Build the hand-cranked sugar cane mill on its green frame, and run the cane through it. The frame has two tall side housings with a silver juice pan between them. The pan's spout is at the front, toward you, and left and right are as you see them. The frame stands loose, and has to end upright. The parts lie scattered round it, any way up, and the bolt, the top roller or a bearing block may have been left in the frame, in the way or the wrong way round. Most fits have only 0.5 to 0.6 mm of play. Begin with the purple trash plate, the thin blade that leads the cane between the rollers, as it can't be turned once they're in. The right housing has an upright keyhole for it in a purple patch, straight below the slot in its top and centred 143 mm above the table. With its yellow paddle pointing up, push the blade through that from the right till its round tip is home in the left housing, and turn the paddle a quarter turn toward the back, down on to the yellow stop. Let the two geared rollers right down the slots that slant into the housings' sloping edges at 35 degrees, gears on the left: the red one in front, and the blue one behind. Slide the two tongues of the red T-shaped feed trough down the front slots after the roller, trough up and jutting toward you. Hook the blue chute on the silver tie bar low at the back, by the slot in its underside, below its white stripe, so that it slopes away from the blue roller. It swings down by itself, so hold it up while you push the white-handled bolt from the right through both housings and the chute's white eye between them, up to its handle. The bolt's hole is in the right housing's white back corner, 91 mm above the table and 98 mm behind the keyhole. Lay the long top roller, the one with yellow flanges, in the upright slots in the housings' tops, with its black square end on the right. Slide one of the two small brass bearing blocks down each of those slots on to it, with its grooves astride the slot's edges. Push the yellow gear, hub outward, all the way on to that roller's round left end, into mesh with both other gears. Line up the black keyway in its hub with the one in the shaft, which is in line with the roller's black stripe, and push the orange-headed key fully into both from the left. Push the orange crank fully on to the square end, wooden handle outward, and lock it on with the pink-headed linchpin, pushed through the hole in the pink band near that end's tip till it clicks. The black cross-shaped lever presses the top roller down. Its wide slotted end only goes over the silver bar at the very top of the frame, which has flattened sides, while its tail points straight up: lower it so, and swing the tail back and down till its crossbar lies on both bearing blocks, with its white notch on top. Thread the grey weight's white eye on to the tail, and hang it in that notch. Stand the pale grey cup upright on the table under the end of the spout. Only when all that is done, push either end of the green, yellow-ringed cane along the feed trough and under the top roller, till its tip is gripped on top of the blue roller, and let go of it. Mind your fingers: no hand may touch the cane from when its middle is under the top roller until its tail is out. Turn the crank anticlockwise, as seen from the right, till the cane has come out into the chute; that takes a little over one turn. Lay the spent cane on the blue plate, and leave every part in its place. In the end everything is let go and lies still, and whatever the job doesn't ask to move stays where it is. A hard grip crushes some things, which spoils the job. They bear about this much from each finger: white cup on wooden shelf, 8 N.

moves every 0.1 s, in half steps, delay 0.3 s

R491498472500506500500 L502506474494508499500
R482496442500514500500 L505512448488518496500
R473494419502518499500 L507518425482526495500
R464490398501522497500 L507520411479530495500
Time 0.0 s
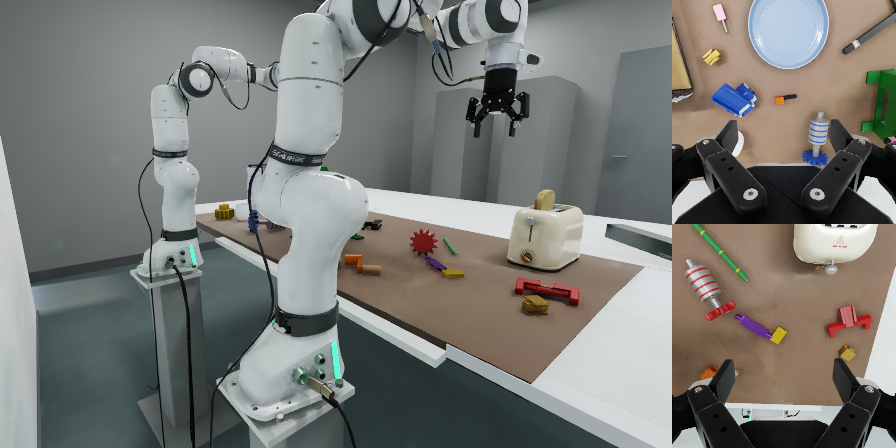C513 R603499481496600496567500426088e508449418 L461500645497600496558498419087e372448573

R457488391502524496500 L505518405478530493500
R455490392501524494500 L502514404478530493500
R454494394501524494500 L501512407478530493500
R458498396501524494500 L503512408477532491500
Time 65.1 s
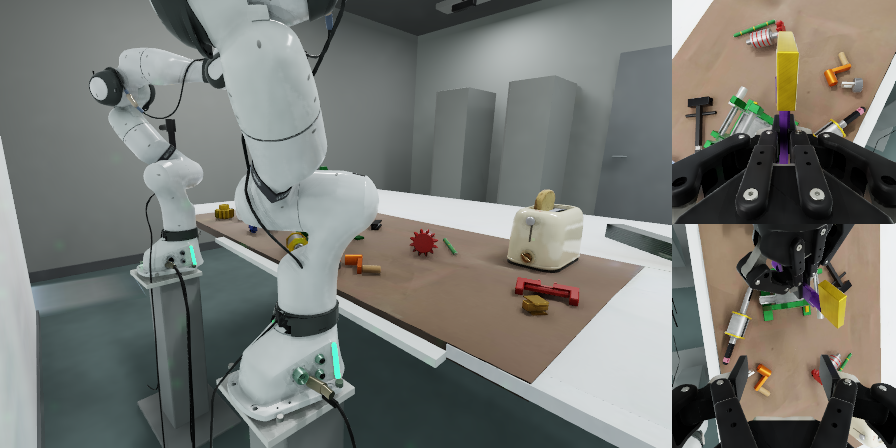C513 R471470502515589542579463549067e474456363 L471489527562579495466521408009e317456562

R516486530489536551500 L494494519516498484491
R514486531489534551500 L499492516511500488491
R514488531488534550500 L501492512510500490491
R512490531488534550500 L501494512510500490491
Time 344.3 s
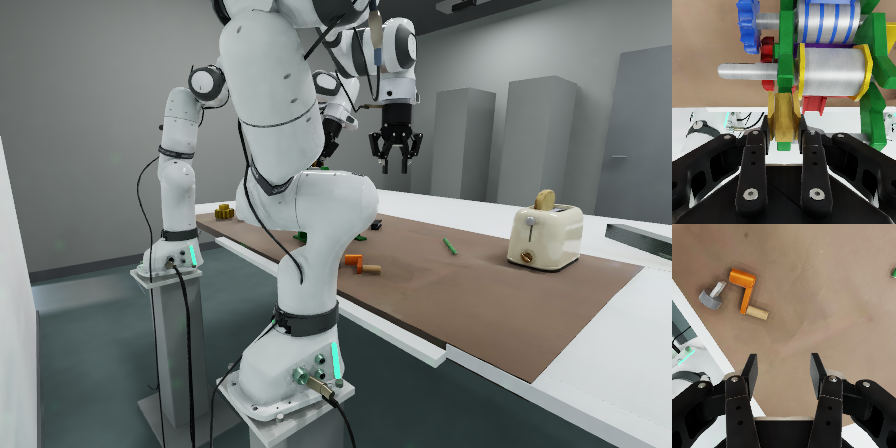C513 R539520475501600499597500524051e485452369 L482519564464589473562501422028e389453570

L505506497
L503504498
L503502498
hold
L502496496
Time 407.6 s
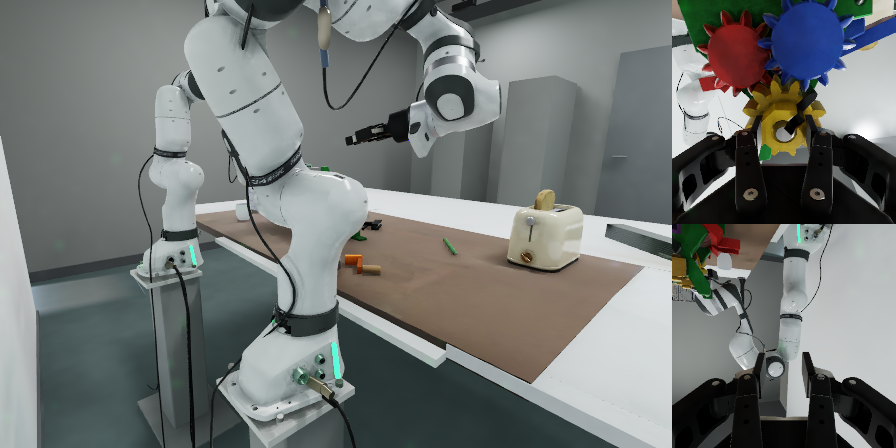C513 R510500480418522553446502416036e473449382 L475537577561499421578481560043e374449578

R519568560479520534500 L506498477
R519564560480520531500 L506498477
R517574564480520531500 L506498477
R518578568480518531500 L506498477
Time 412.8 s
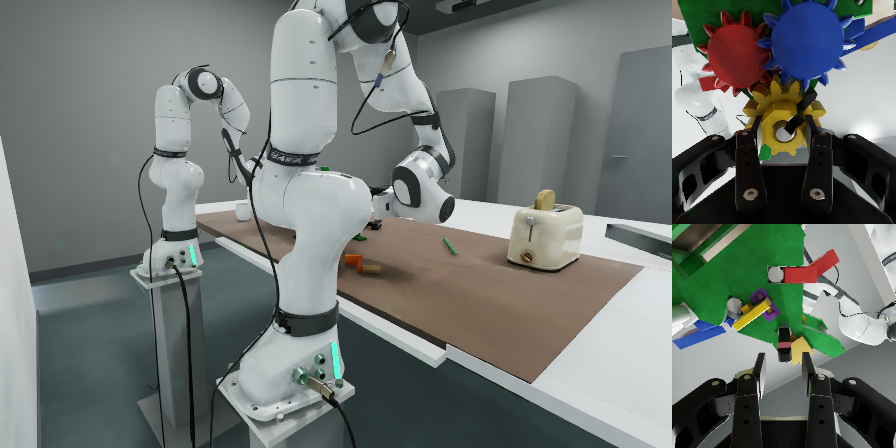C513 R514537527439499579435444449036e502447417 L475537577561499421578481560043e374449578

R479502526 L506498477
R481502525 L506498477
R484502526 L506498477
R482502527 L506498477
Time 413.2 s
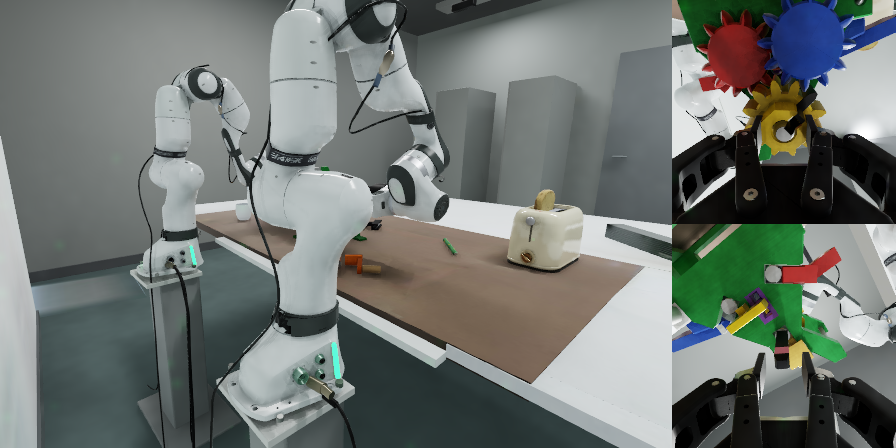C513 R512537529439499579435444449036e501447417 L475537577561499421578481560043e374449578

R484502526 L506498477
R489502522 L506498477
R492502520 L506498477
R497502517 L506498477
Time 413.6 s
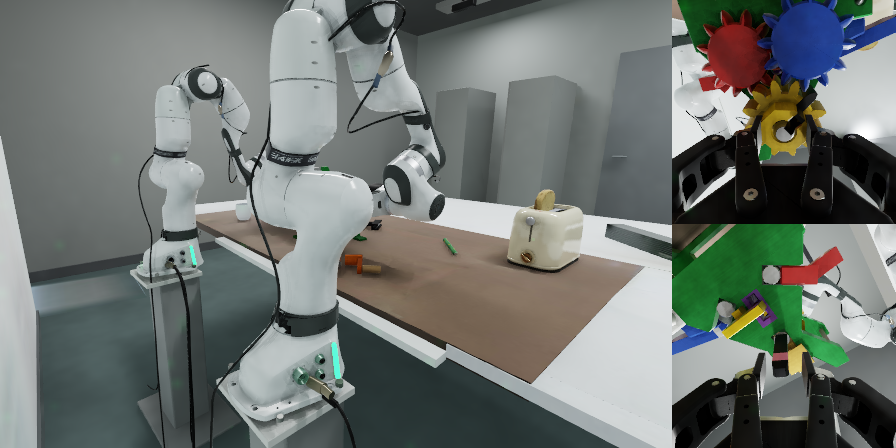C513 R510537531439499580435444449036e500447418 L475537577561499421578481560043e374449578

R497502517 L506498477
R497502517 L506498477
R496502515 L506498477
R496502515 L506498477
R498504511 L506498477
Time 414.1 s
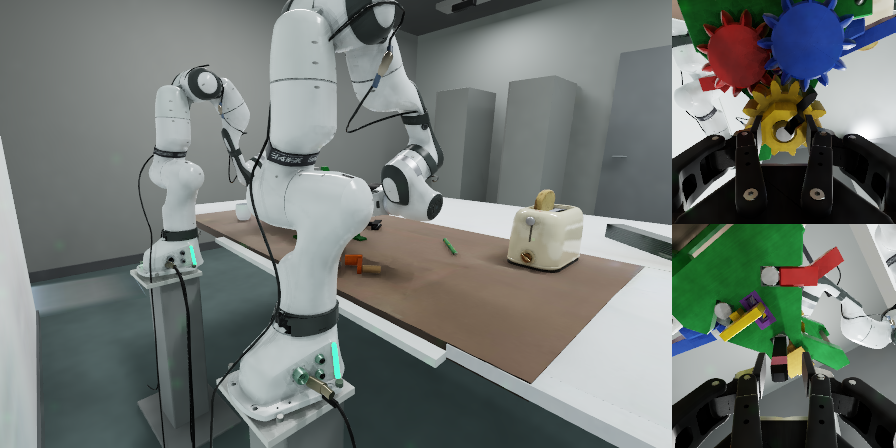C513 R509537532439499580435444450036e500447418 L475537577561499421578481560043e374449578

R500504507 L506498477
R502506503 L506498477
R504506502 L506498477
R504506502 L506498477
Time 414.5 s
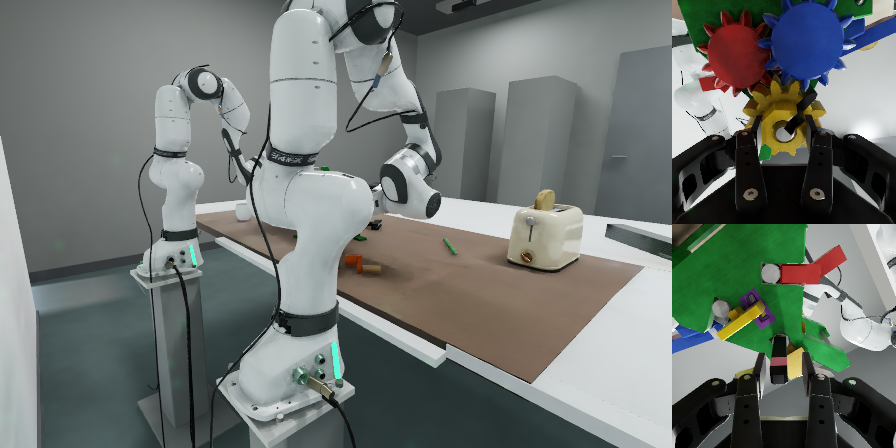C513 R508536533439499579434445449036e500447418 L475537577561499421578481560043e374449578

R503506501 L506498477
L506498477
L506498477
L506498477506504501490
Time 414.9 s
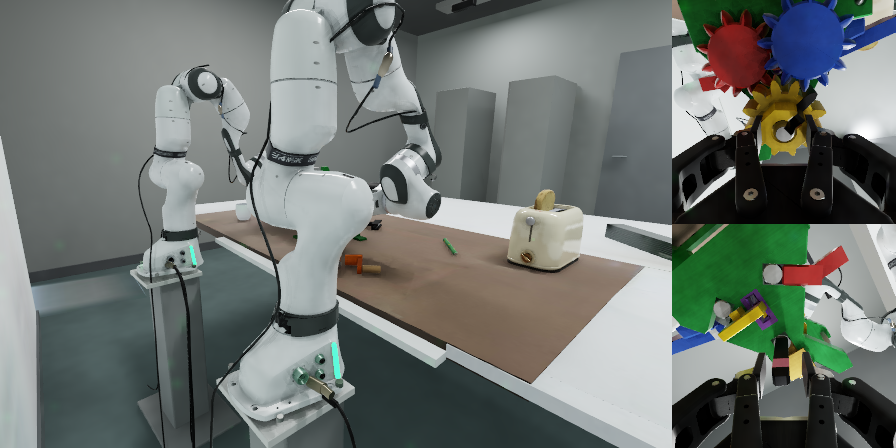C513 R508537534439500579434445449036e500447419 L475537577561499421578481560043e374449578

R500494500 L506498477
R499494498 L506498477
R499496498 L506498477506504501490
R499496498 L506498477
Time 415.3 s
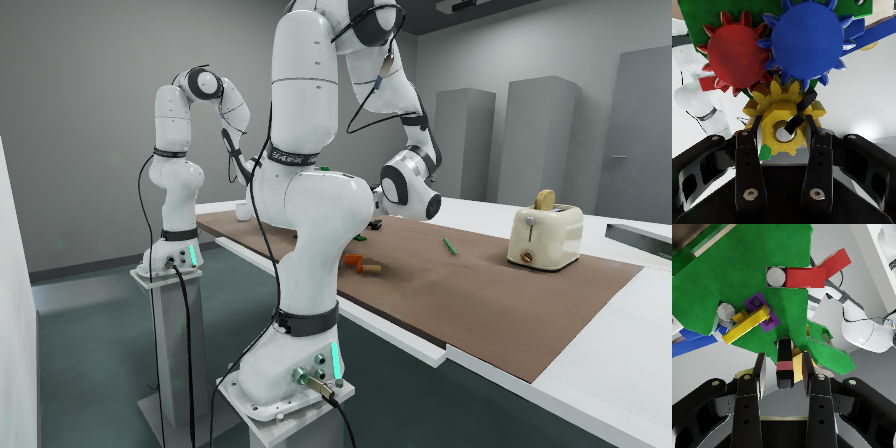C513 R508538534439500579434445449036e501448420 L475537577561499421578481560043e374449578

R499496498 L506498477506504501490
R499496498 L506498477
L506498477506504501490
L506498477506504501490
L506498477
R501498497500500500464 L506498477
R501498497500500500464 L506498477
R501500497500500500464 L506498477
R501500497499500498481 L506498477
R501500497499500498485 L506498477
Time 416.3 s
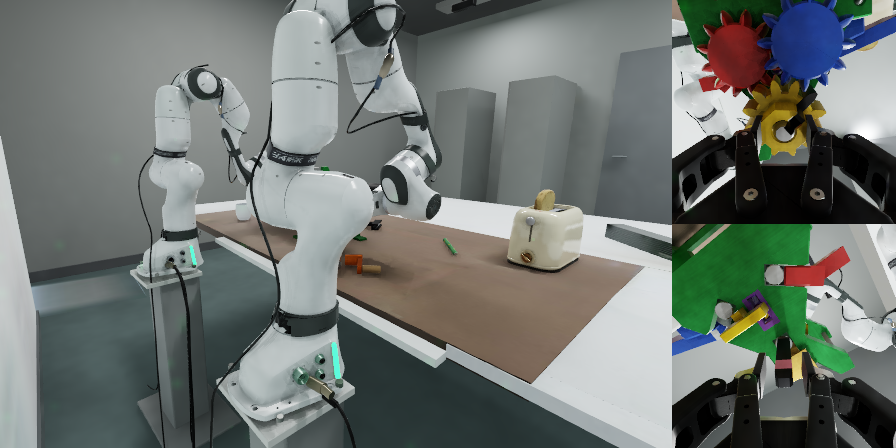C513 R508537534439499579434445449036e501448420 L475537577561499421578480560043e374449578

R501500497499500498485 L506498477
R501500497499500498485 L506498477
L506498477
L506498477
L506498477
L506498477
L506498477
L506498477
L506498477
L506498477
L506498477
L506498477
L506498477
L506498477
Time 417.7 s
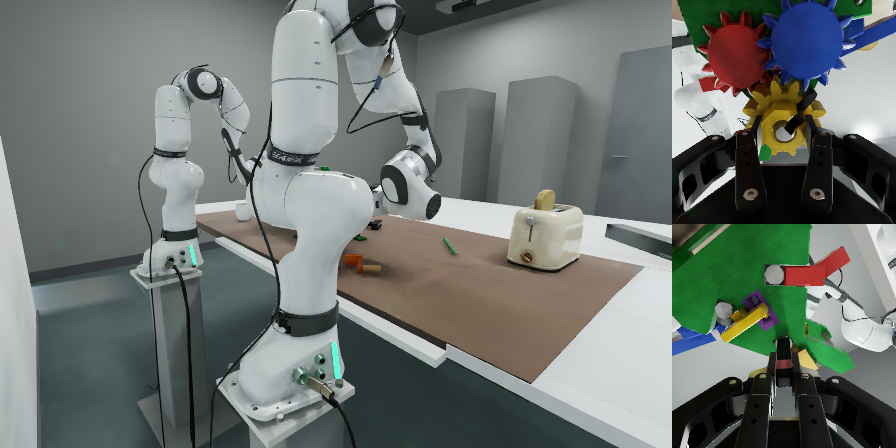C513 R508537534439499579434445449015e501448419 L475537577561499421578480560043e373449578

L506498477
L506498477
L506498477
R501498497507500493490 L505500482509502492490
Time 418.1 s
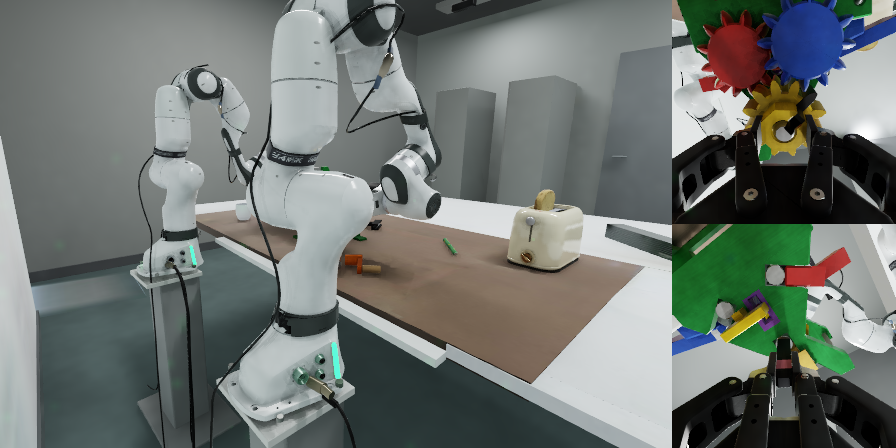C513 R508537534439500579433446449015e500447419 L475537577561499421578480560043e373449578

R501498497515500483490 L504500488515502483490
R501500497520500476490 L502500492519500478490
R501500497526500467490 L502500492526500467490
R501500497530500462490 L502500492531502460490
R501500497533500460490 L502500492536502453490
R501500497534500457490 L502500492538502452490
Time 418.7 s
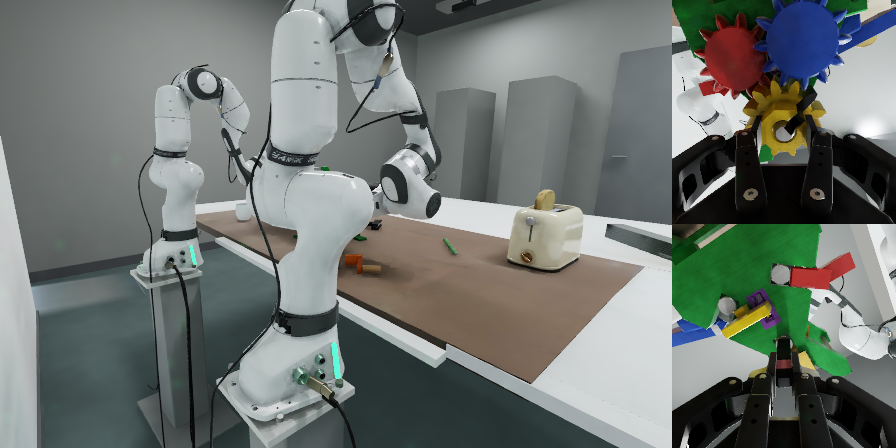C513 R508537534439500579429454446015e500447419 L475537577561499421576474559043e373449578

R501500497535500456490 L502500492538502452490
R501500497535500456490 L502500492539502451490
R501500497535500456490 L502500492539502451490
R501500497535498456490 L502500492539502451490
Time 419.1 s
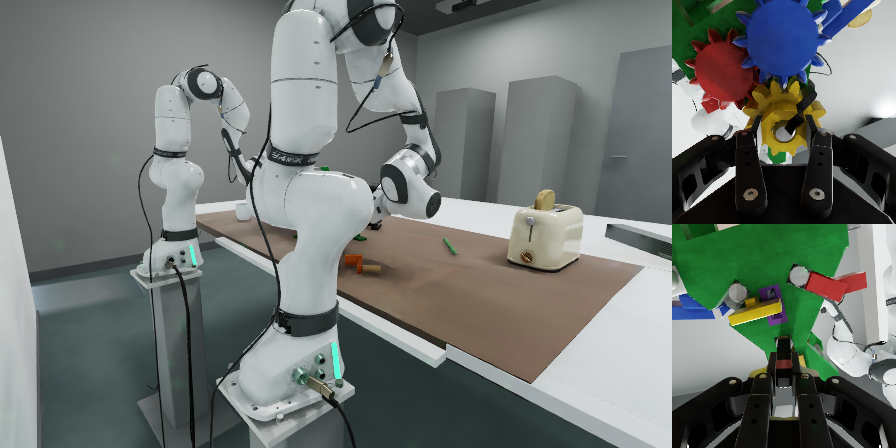C513 R508537534439500580422479441015e500447419 L475537577561499421569451554043e373449578

R501500497535498456490 L502500492539502451490
R501500497535498456490 L502500492539502451490
R501500497537498455490 L502500492539502451490
R501500497536498453490 L502500492539502451490
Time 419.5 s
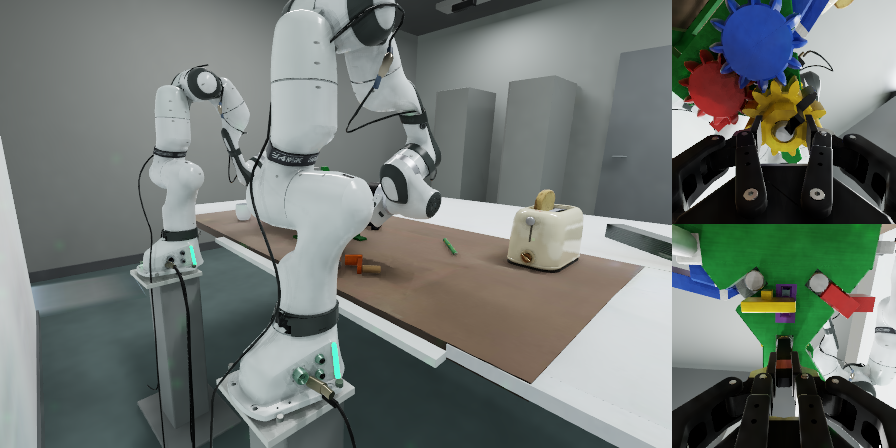C513 R508537534440500580420507440015e500447419 L475537577561499421555429543043e373449578

R501500497536498453490 L502500492539502451490
R501500497535498456490 L502500492541502450490
R501500497535498456490 L502500492541502450490
R501500497535498456490 L502500492541504450490
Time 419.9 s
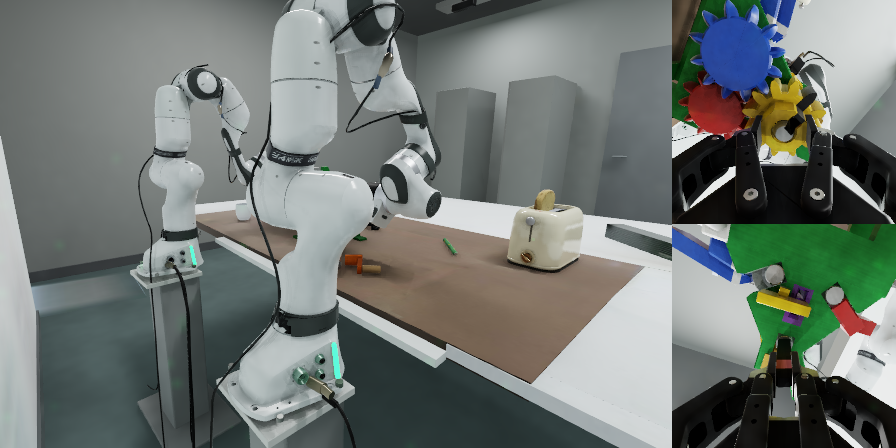C513 R508537534440500580424531443015e500447419 L475537577561499421539414531043e373449578

R501500497535498456490 L502500492539504451490
R501500497536498453490 L502500492539504451490
R501500497536498453490 L502500492539504451490
R501500497534498455490 L502502492539504451490
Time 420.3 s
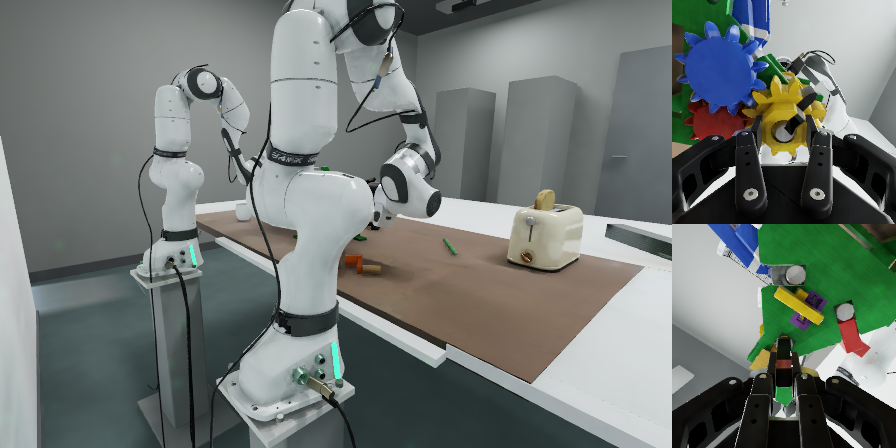C513 R508537534440500580436560452015e500447419 L475537578561499421516402513043e373449577

R501500497535498456490 L502502492542504452490
R501500497535498456490 L502502492542504452490
R501500497535498456490 L502502492542504452490
R501500497535498456490 L500502490542504452490
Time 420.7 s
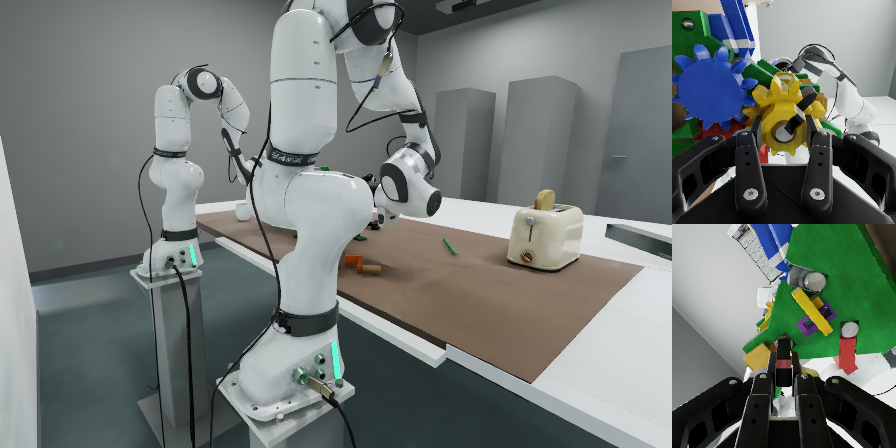C513 R508537534440500580452580464015e500447419 L475537578561499421494400496043e373449577

R501500497537498455490 L500502490542504452490
R501500497536498453490 L500502490542504452490
R501500497537498455490 L500502490542504452490
R501500497535498456490 L500502493542502452490
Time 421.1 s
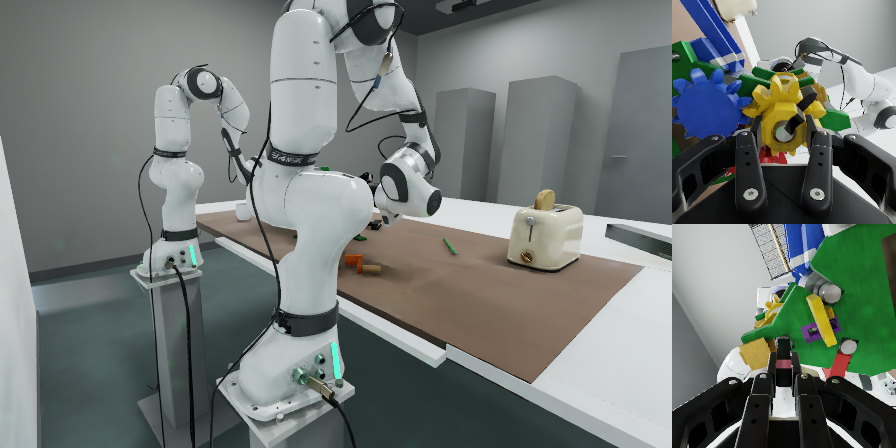C513 R508537534440500580472594479015e500447419 L475537578562499421472406479043e373449577

R501500497535498456490 L499502491542502452490
R501500497535498456490 L500502490542502452490
R501500497535498456490 L500502490542502452490
R501500497535498456490 L500502490542502452490
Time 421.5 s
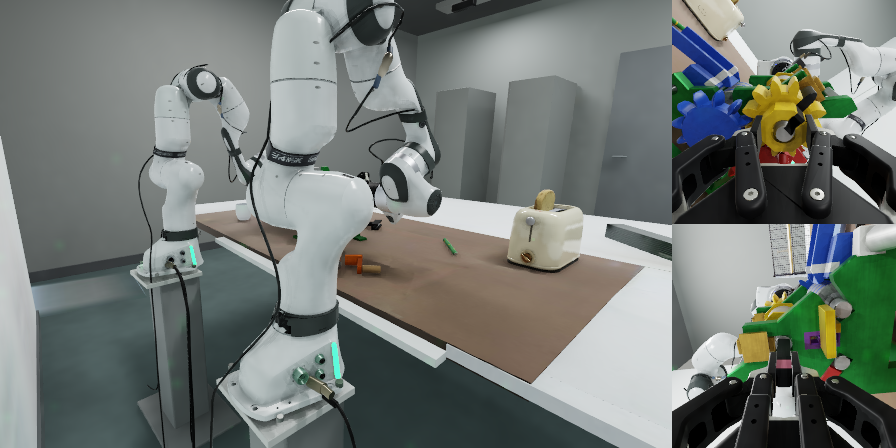C513 R508537534439500580492599494015e500447419 L475537578562499421455418465043e373449577

R501500497535498456490 L500502490542502452490
R501500497534498455490 L500504490542502452490
R501500497535498456490 L502504492542502452490
R501500497535498456490 L502502492542502452490
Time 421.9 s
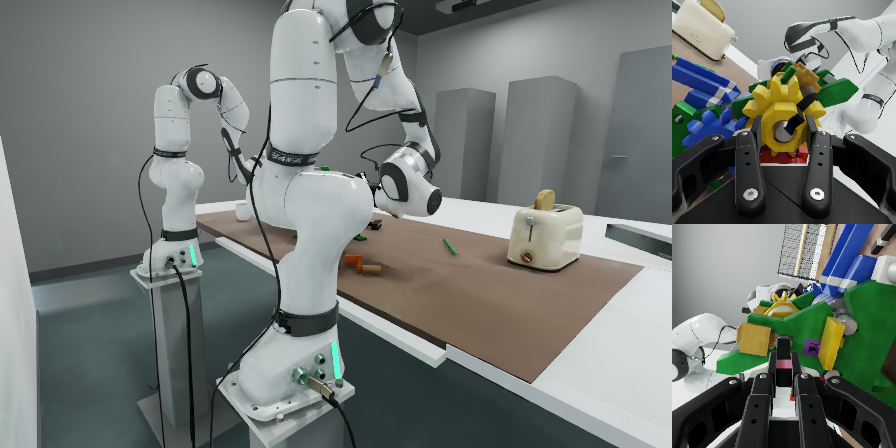C513 R508537534439500579517598513015e500447419 L475537578562500421437440451043e373449577

R501500497525500469490 L502502492531502464490
R501500497516500481490 L500502493521502478490
R501500497509500492490 L500502493513502487490
R501500497505500497490 L500502493510502490490
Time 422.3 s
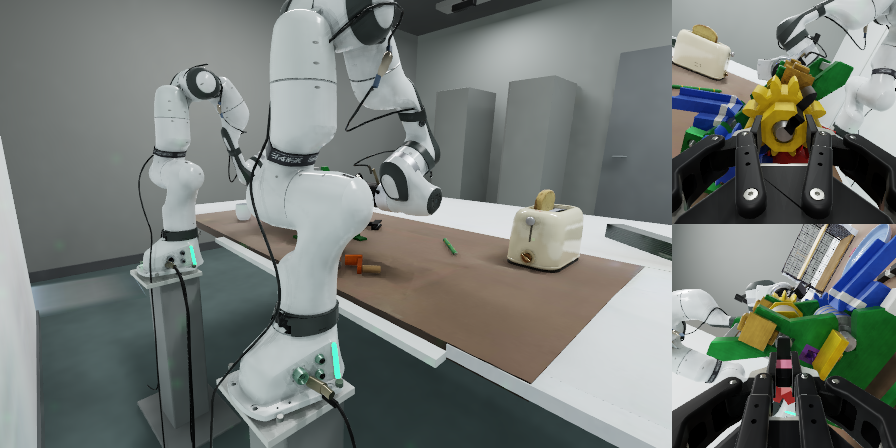C513 R509537534439501579538588529015e499447418 L475537578562500421427464443043e373449577

L500502493509502492490
L500502493510502493490
L500502493510502493490
L500502493510502493490
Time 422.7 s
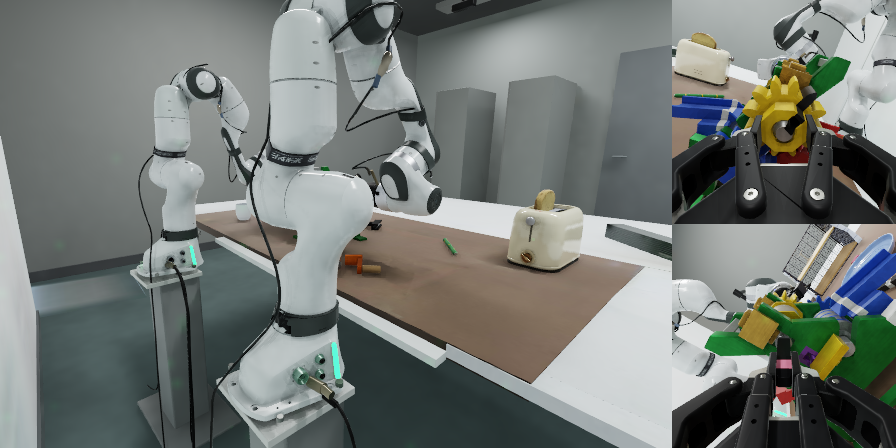C513 R509537534439501579543585532015e499447418 L475537578562500421425469441043e373449577

L499502496503500498490
L499500498499500503490
R501500497502500499527 L499500498499500503526
R501500497503500501527 L499500498499500503526
R501500497503500501527 L499500498500500500526
R499500498503500501518 L500500500502500499519
R493502500 L498500504502500499506
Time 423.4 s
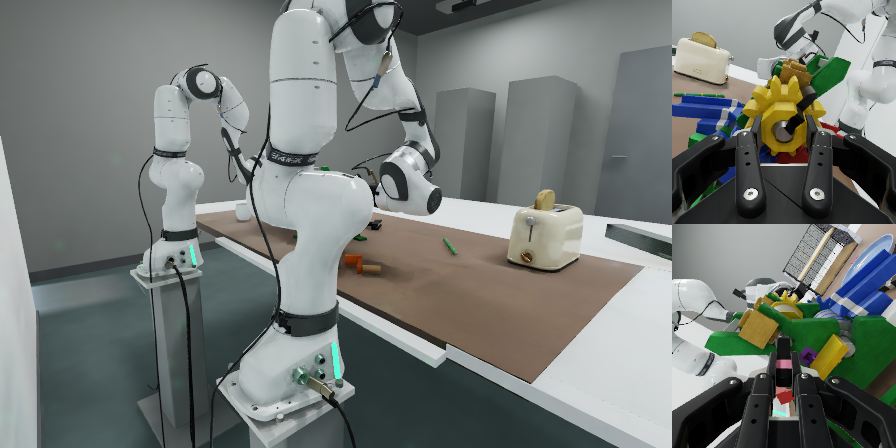C513 R509537534439501579543584532015e499447418 L475537578562500421425468442043e373449577

R491502501 L496502505
R491502501 L496502505
R492500503 L496502505
R495502503 L498502504
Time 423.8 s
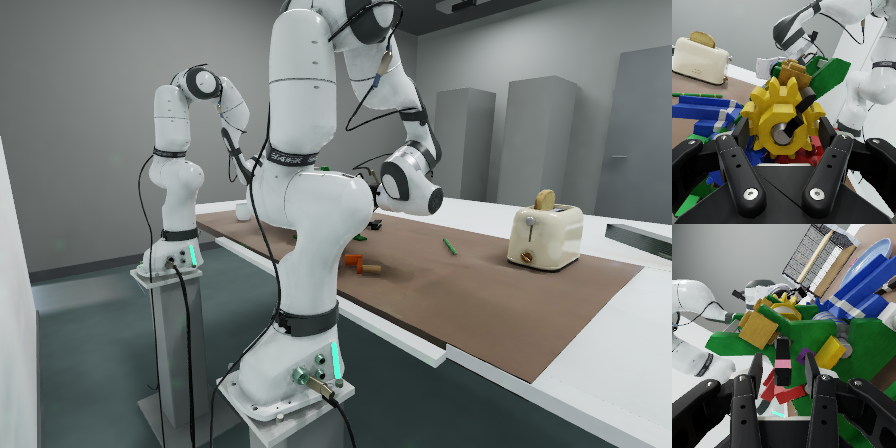C513 R510537534440501580544584533042e499447418 L476537577561499421425468442069e373449577

R496502505 L497502502
R499502506
R501502504
R515502487 L482502517
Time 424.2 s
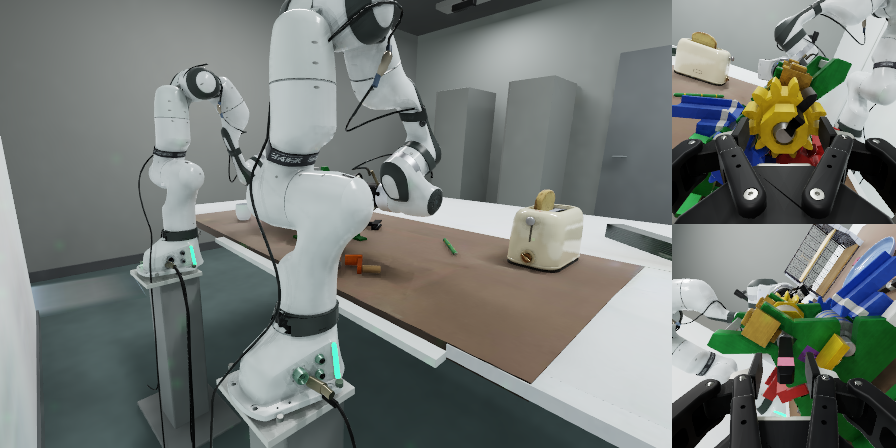C513 R509537533439500579543584533042e499447418 L475537577562499421425468442069e373449577

R530502470 L469502536
R546502447497498499500 L454502556507502503500
R557502427 L443504568511504505500
R551498433496496501500 L453504559511506505500
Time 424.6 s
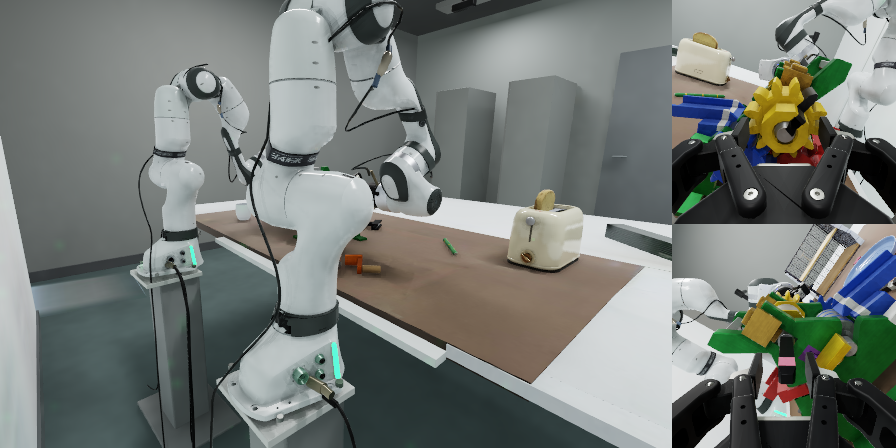C513 R509537533439500579543584534042e500447418 L475536578562499422426468441069e373449577

R542492435487486499500 L462504555520508511500
R530486438479476498500 L472510551530510518500
R526478443469468494500 L477512555540510526500
R530468448464466491500 L479514561545510530500
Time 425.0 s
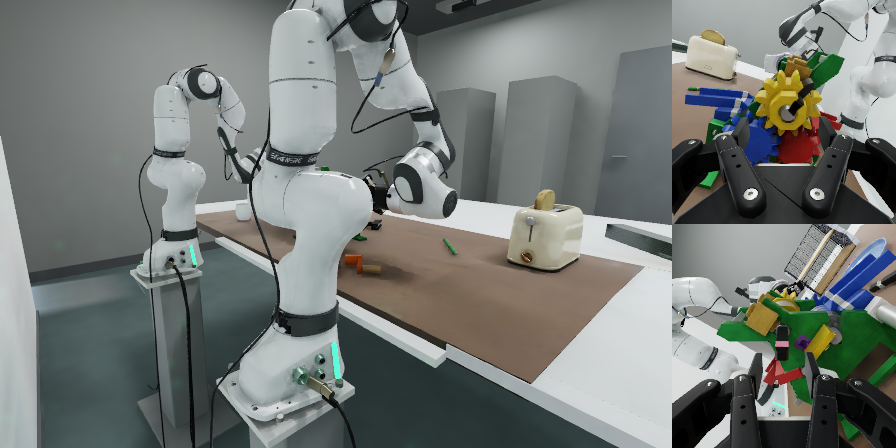C513 R515538526438500579543584534042e501447416 L469537587563503423427469439069e371449578

R531466450459466487500 L478514564546508532485
R531468450457468483500 L478514566547508533485
R531470450455470480500 L478518566547508533486
R531472450454474476500 L479518568549508532500
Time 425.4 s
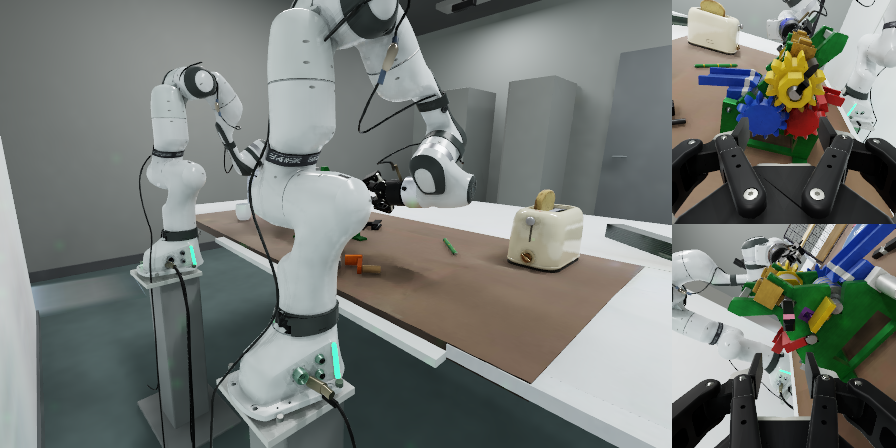C513 R519537516427512567541586530042e501447414 L465539595558523422427474437068e368448575

R531474450453478474500 L480520567548508530500
R533474449454482471500 L482522566548506530500
R530474448453488467500 L481522564546506532500
R528474449453490464500 L480522562546506532500
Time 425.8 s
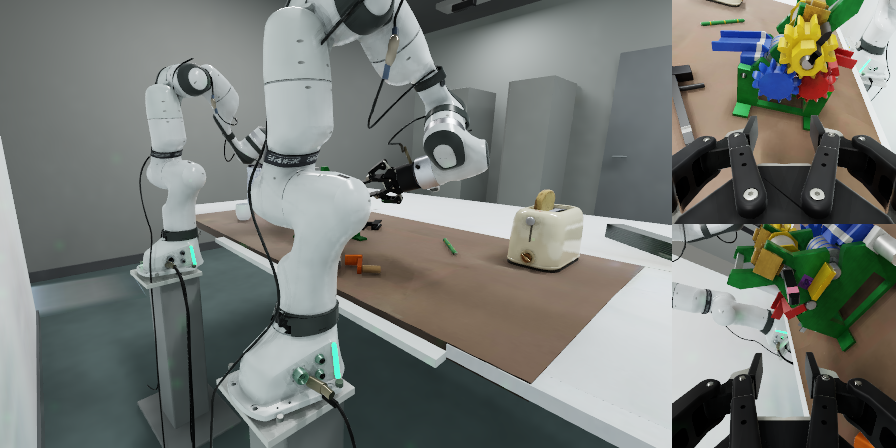C513 R522533508419532549546587519042e499446411 L461540605551549429428479434053e365447570

R525474451456494460500 L480522562546506532500
R526474453457498459500 L480522562548506530500
R527476455459502455500 L477524562548506530500
R530478455461506454500 L476524560548508530500
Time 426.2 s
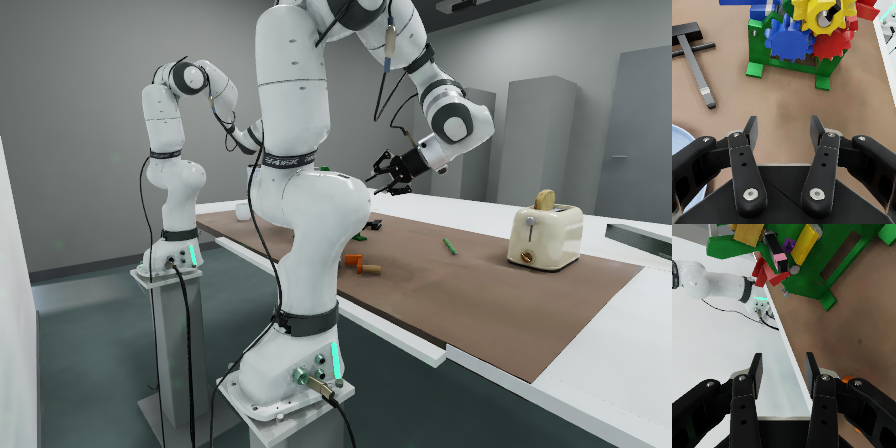C513 R526531500422553533558582505042e495445407 L458543614540570442429484432053e364446567

R531478457463510450500 L474526557548508530500
R533478456467514448500 L472528555548506530500
R533478456471516447500 L467536551548506528500
R533478456473518446500 L460544544548506528500
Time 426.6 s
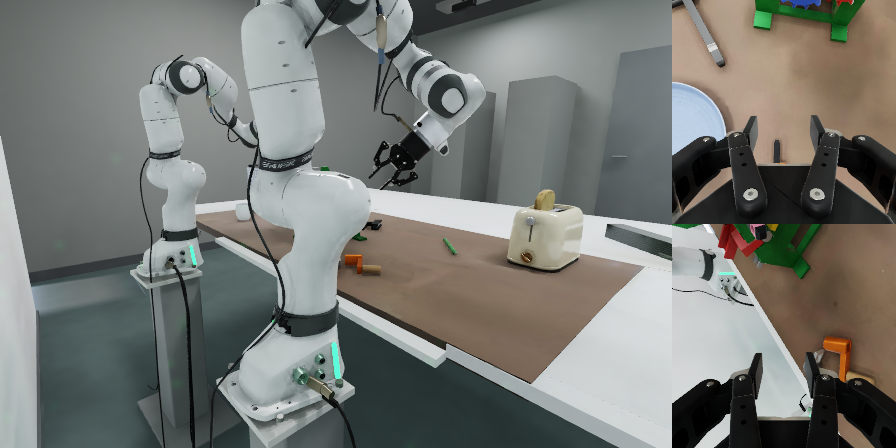C513 R528528493434573519573568491042e489445402 L454547623527587459428490431053e363446564

R532480454477522445500 L448560533548506528500
R529484454480522446500 L443568522544506525500
R521490464486518459500 L453554513534504518500
R519494468490518464500 L464552508523502513500
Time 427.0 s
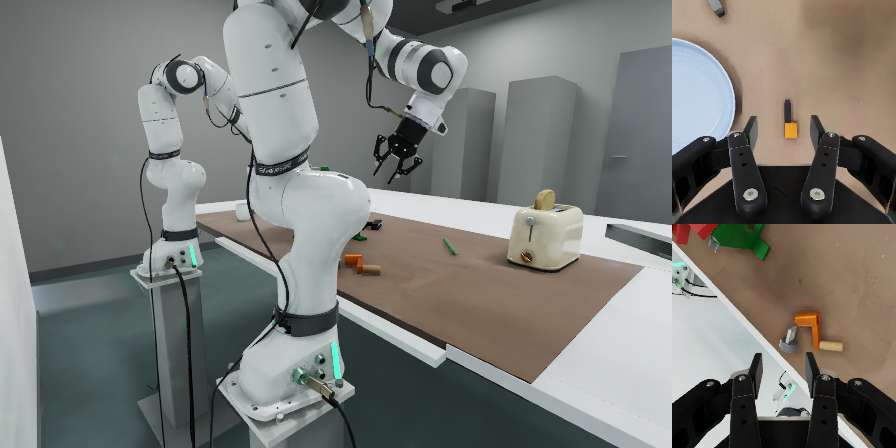C513 R532524486454588509586547479042e482445396 L449552631513597480427496432053e363446562

R521496471492516467500 L476548507516502509500
R523498474493516468500 L482546510515502507500
R521498478495514472500 L488544508512502506500
R519496482496514476500 L494540509509500506500
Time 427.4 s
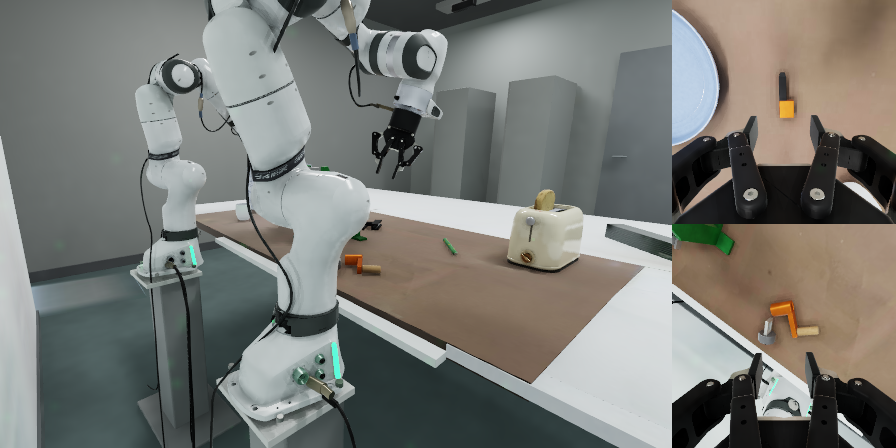C513 R534522482471596504591529470042e474447391 L443561632504600495425499433053e363446559

R517496486497512478500 L498532508508500504500
R518496483496512476500 L502524511505500504500
R519494482496514473500 L505518511
R520492479497514471500 L505516511
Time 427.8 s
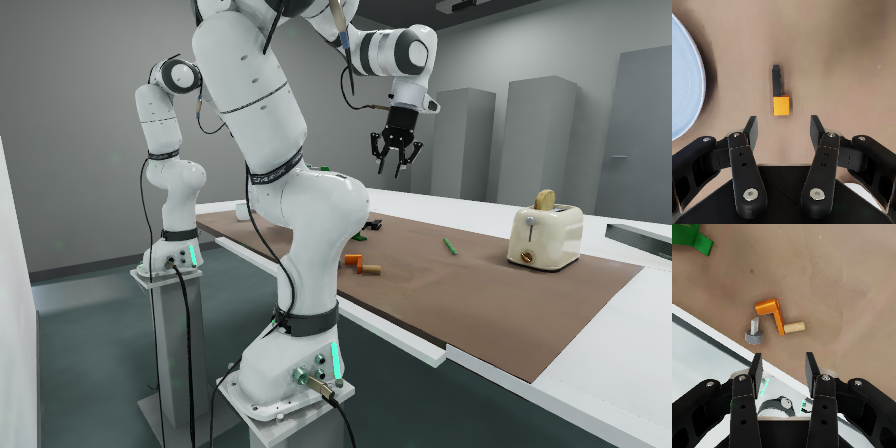C513 R535521479480598502592519466042e470448389 L441566632502600499425500434053e363446559

R520492476496516469500 L507514510
R520490476497514471500 L507514510
R516492481499512477500 L508514509
R515494487499510481500 L507512507
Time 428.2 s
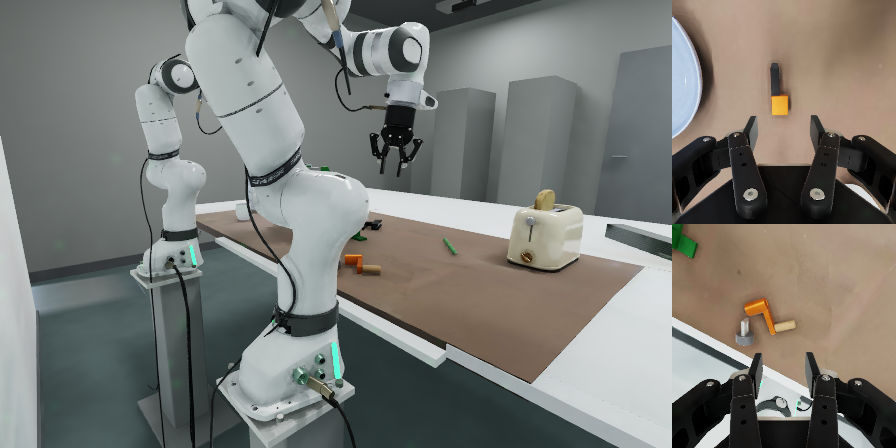C513 R536521478487599501592513463042e467449387 L440566632502600499425501433053e363446559

R516498491500508486500 L506506505
R515498494501508487500 L505500504
R517498496499506488500 L505496504
R517498496500506490500 L504494502
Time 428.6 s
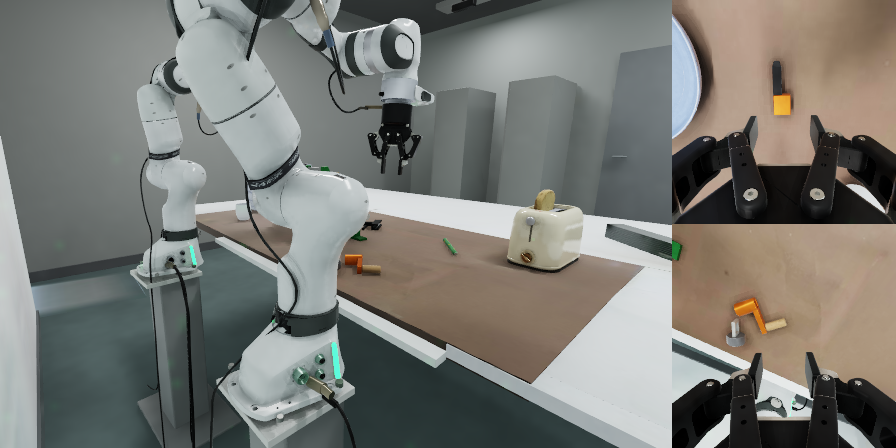C513 R537520476495600499591505459042e463450385 L440569633500600501425501434053e364446560

R511498495500506490500 L500496500
R505498497501504494500
R502498496 L496498498
L496500498
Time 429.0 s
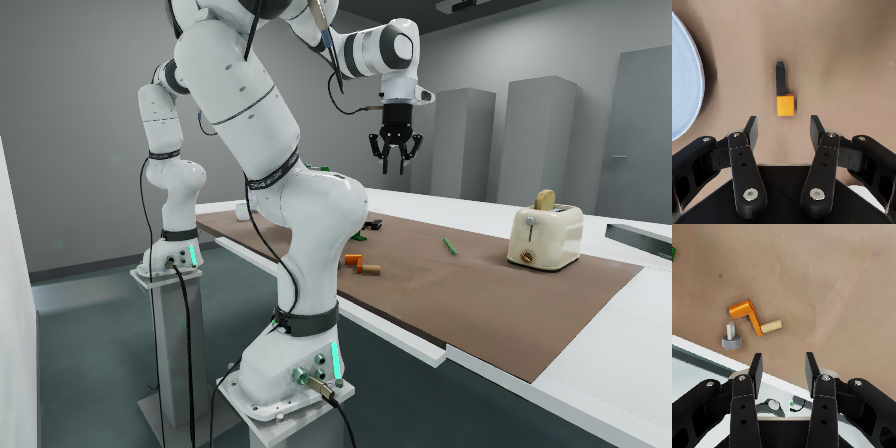C513 R538520475497600499591502458042e462451385 L441569633501600501425501434053e365446561

L496498498
L496500498
L498500497
hold
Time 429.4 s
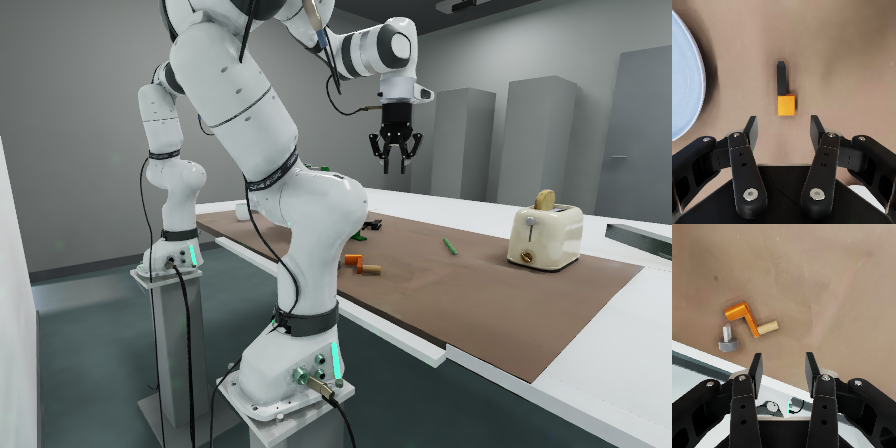C513 R539520475500600500590500456042e460451385 L441568634501600501425501434053e365446561

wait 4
L500522500
L499540498
L500544500
L501552502
L504552502
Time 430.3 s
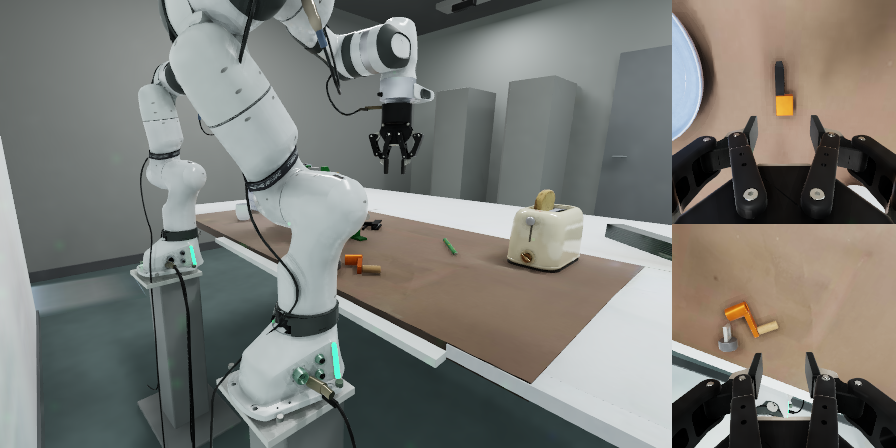C513 R539520475500600500590500456042e460451384 L441569633500600500425500434053e365446561

L504550502
L503540501
L503534501
L502528503
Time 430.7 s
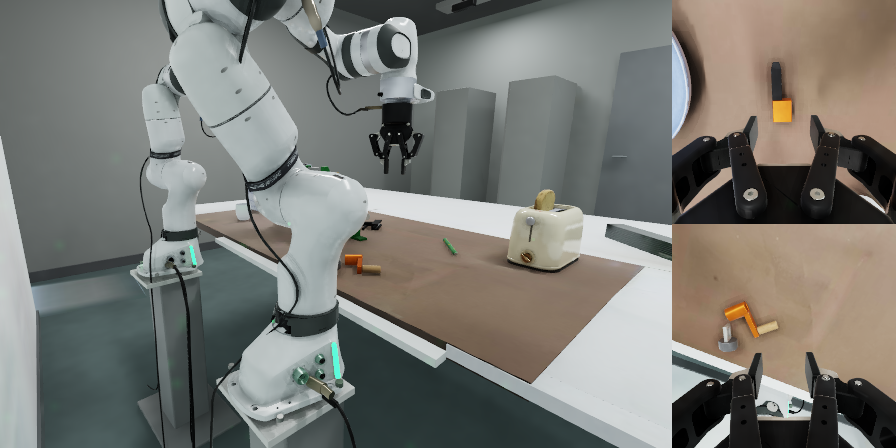C513 R539520475500600500590500456042e460451384 L441574633499600499425499434053e367446564

R499498503 L502528503
R499496503 L502528503
R499496503 L501530502
R499496503 L501528502
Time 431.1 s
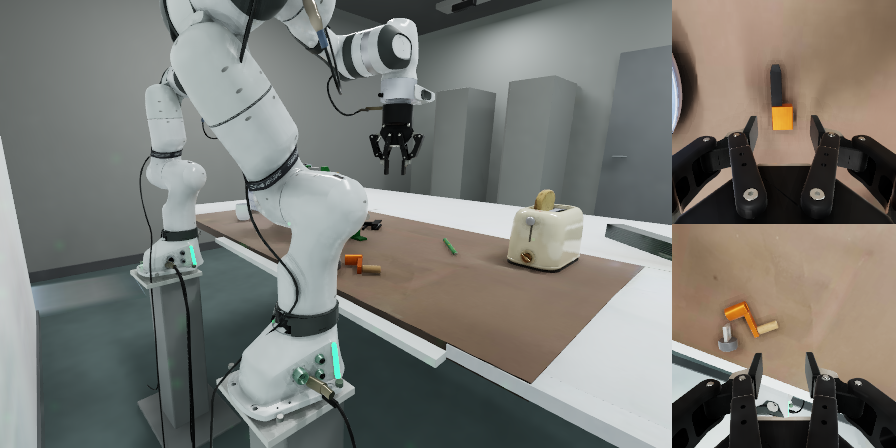C513 R539520475499600499590500456042e461451385 L441579633499600499425499434053e369447567

R499498503 L501522502
L501516502
L501512502
L501510502
